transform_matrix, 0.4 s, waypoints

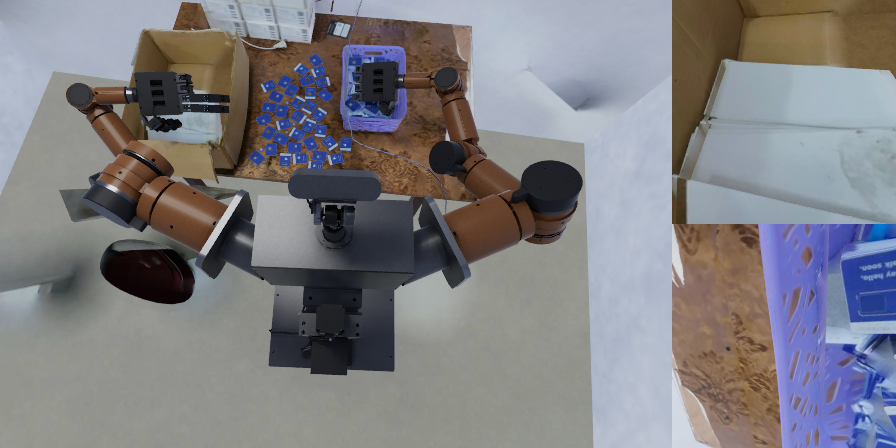R 578 -125 102, 32 -32 -89, -67 -74 2, 35, tips -88 -74 148, -114 -133 140, -66 -124 145, -37 -90 44, -19 -109 36. L 429 515 202, 29 1 -96, 64 -75 18, 151, tips -94 46 167, -183 208 115, -160 232 111, -37 91 43, -18 109 35. Camera -292 -12 1364, 28 1 -96, 4 -100 0
right matrix: 0.668 -0.671 0.322 0.578 -0.592 -0.742 -0.316 -0.125 0.451 0.020 -0.893 0.102; gripper: 0.035; thumb: -0.088 -0.074 0.148; index: -0.114 -0.133 0.140; middle: -0.066 -0.124 0.145; ring: -0.037 -0.090 0.044; little: -0.019 -0.109 0.036
left matrix: 0.713 0.636 0.295 0.429 0.662 -0.749 0.014 0.515 0.230 0.185 -0.955 0.202; gripper: 0.151; thumb: -0.094 0.046 0.167; index: -0.183 0.208 0.115; middle: -0.160 0.232 0.111; ring: -0.037 0.091 0.043; little: -0.018 0.109 0.035

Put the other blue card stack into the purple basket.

right matrix: 0.668 -0.671 0.321 0.578 -0.593 -0.741 -0.316 -0.125 0.450 0.021 -0.893 0.097; gripper: 0.032; ring: -0.037 -0.090 0.043
left index: -0.183 0.208 0.116; middle: -0.159 0.231 0.111; little: -0.019 0.109 0.035
